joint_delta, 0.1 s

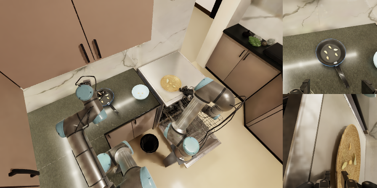R joints 27 -52 124 -165 -30 4, 584 -476 715, 71 50 -50, 41 29 87, 22. L joints -77 -55 -111 -77 82 -167, 388 287 1133, 47 5 -88, 14 -99 2, 88. Camera -149 75 1960, 52 -10 -85, -18 -98 0

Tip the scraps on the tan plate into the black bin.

R499506499495500500499
